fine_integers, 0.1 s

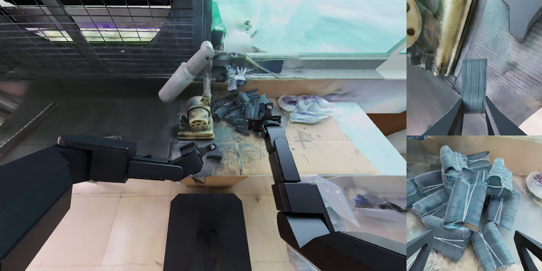R 608 -274 145, 84 -10 -53, -3 -99 14, 99. L 436 81 115, 54 10 -83, -75 -39 -53, 24. Base. Camera 219 26 655, 49 0 -87, -1 -100 0
60813,-27374,14454,26327,591,14458,9920,43624,8075,11539,-22619,14438,-5952,2376,0,0,0

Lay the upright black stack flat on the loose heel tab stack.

60815,-27375,14456,26320,591,14470,9920,43912,6108,12275,-21205,14515,-7311,1001,-1,0,-2
